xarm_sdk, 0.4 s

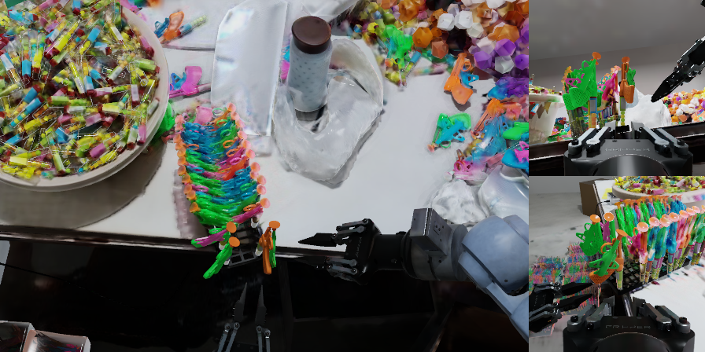R 524 3 54, 15 83 -53, 98 -18 0, 25. L 471 72 10, 93 -7 35, -3 -99 -14, 22. Camera 112 24 1093, 46 4 -89, 9 -100 0
right.set_servo_cartesian([524.3, 2.7, 53.8, 179.8, -57.9, 80.0])
right.set_gripper_position(209)
left.set_servo_cartesian([471.2, 72.3, 10.0, -21.6, -68.0, -161.4])
left.set_gripper_position(180)

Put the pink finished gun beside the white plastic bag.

right.set_servo_cartesian([520.3, -2.9, 59.3, 179.8, -58.2, 80.2])
right.set_gripper_position(205)
left.set_servo_cartesian([451.6, 76.7, 29.8, -21.5, -67.9, -161.9])
left.set_gripper_position(184)
